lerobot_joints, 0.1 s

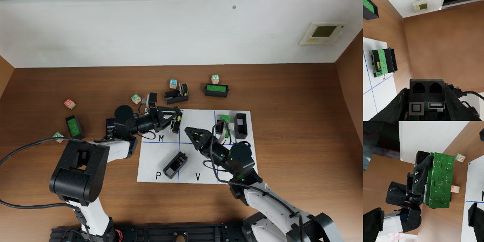R joints 22 68 18 46 -26 71, 294 -46 210, 65 76 -6, 18 -23 -96, 94. L joints -15 110 46 61 59 -78, 383 3 189, 28 -96 -1, -15 -5 99, 35. Camera -6 -3 899, 45 -2 -89, -3 -100 0
{"right_j1.pos": 22.5, "right_j2.pos": 67.6, "right_j3.pos": 17.9, "right_j4.pos": 46.2, "right_j5.pos": -26.5, "right_j6.pos": 71.3, "right_grip.pos": 98, "left_j1.pos": -14.6, "left_j2.pos": 109.7, "left_j3.pos": 46.3, "left_j4.pos": 61.3, "left_j5.pos": 58.9, "left_j6.pos": -78.3, "left_grip.pos": 36}

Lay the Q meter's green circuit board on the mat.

{"right_j1.pos": 29.9, "right_j2.pos": 82.8, "right_j3.pos": 15.1, "right_j4.pos": 66.9, "right_j5.pos": -16.4, "right_j6.pos": 88.5, "right_grip.pos": 98, "left_j1.pos": -14.8, "left_j2.pos": 111.2, "left_j3.pos": 45.2, "left_j4.pos": 65.9, "left_j5.pos": 59.3, "left_j6.pos": -89.3, "left_grip.pos": 22}
